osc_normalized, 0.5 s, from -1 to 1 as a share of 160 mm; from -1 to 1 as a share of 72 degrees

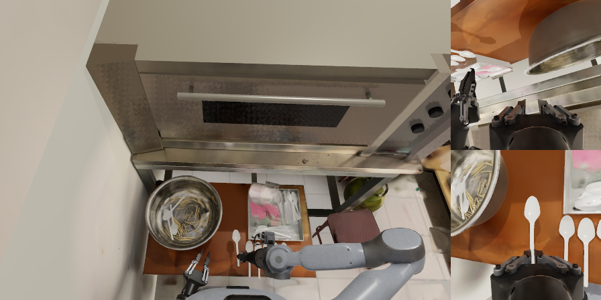R 254 -31 87, 17 40 -90, 6 -92 -40, 7. L 253 100 189, 92 -32 -22, 37 90 24, 24. Camera 59 50 1316, 50 -1 -87, 1 -100 2

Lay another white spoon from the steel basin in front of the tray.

[-0.153, -0.083, -0.202, 0.006, 0.000, -0.040, 1.00, 0.000, 0.000, 0.000, 0.000, 0.000, 0.000, 0.45]
